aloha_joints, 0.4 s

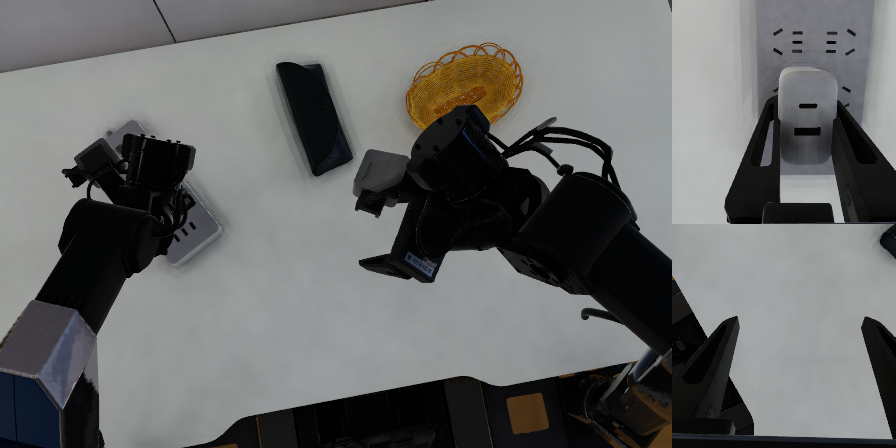R joints 41 110 -118 66 21 -12, 258 -32 223, 16 56 -81, 86 -49 -17, 77. L joints -21 111 -82 43 21 -49, 363 252 77, 37 21 -90, 51 -86 1, 28. Camera 147 35 857, 19 -3 -98, -16 -99 0
[-0.370, 1.945, -1.432, 0.757, 0.359, -0.852, 0.29, 0.709, 1.927, -2.057, 1.157, 0.359, -0.203, 0.79]

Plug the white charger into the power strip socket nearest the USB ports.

[-0.370, 1.947, -1.412, 0.740, 0.359, -0.849, 0.15, 0.709, 1.927, -2.057, 1.157, 0.359, -0.203, 0.80]
